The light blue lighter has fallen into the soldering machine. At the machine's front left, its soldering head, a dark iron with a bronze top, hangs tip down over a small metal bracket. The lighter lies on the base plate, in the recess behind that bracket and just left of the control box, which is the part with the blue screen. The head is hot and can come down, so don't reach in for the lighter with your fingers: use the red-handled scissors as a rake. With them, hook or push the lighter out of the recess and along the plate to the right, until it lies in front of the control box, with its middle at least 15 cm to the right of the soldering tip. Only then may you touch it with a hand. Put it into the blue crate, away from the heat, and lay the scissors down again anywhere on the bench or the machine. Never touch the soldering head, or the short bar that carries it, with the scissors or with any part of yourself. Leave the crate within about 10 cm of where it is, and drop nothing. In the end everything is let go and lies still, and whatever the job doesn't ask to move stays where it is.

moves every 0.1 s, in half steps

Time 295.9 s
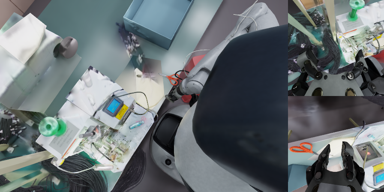C580 R538732287466593488447470421035e609646350 L425652188451557565580500560121e520660135

R451498433501502468500e245482531
R454506452512498459500e210448511
R453510459520496453500e200430476
R449510459524492451500e210422441
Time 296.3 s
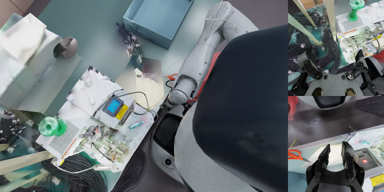C580 R532732274485598484440478423035e576645350 L425652188451557565580500560121e520660135

R441510457527490452500e232416409
R447504474523492470500e305424418
R439500467518486486500e363446416
R444502455511480494500
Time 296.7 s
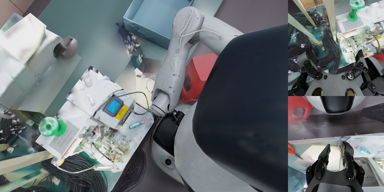C580 R523734266505600495444498417035e542634337 L425652188451557565580500560121e520660135

R459504452506484494500
R458504450503482496500e437472427
R451506451503476501500e438468422
R450506456505476504500
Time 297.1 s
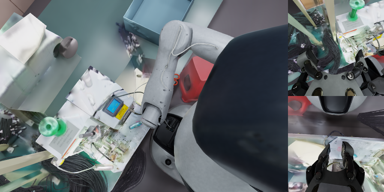C580 R514734255507600497456500410035e530629322 L425652188451557565580500560121e520660135

R450506456504472503500
R445506457504466503500e455456406
R459504474503478505500e465452426
R459502490506476506500
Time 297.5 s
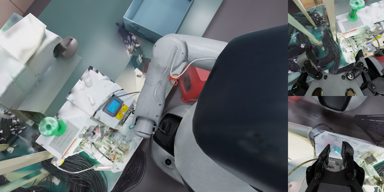C580 R506735247506600499475500403035e523623307 L425652188451557565580500560121e520660135

R456504494505466504500
R447502494505462504500
R455504501505466504500
R469502505505480504500
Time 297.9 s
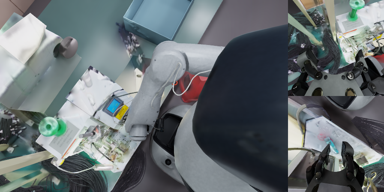C580 R498736246504600502499502400035e520618297 L425652188451557565580500560121e520660135

R478502509505480502500
R478504509504476500500e500510491
R474504511504478500500e502516499
R488504502502492499500
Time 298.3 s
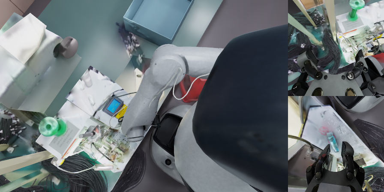C580 R494736247504600505514505401035e520619294 L425652188451557565580500560121e520660135

R488502504503492501500
R489504506502486499500
R483504511504484500500e502518508
R482502512504484500500e502524512
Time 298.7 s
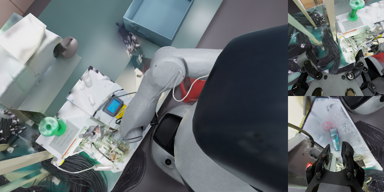C580 R492737249503600508526507404035e520620293 L425652188451557565580500560121e520660135

R492504502499490498500
R495502503
R497502504
hold
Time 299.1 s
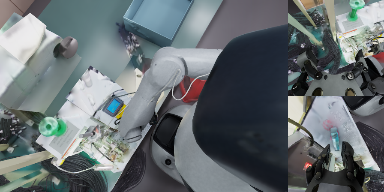C580 R491737249503600508529507404035e520622294 L425652188451557565580500560121e520660135

hold
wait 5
R501508502
R502514504
R499516503
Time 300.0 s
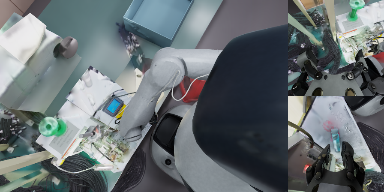C580 R491739249503600508529507404035e521623294 L425652188451557565580500560121e520660135

R498512501e506530515
R500512500e508536519
R504514495
R502512499
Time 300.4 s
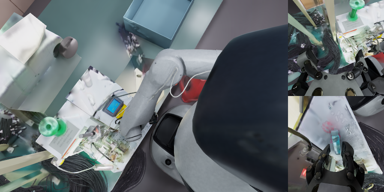C580 R491741250503600508529507404035e522628296 L425652188451557565580500560121e520660135

R500504500500500500492
R500498500500500500492e505518513
R498498501500500500484e505518513
R504500498499502498484
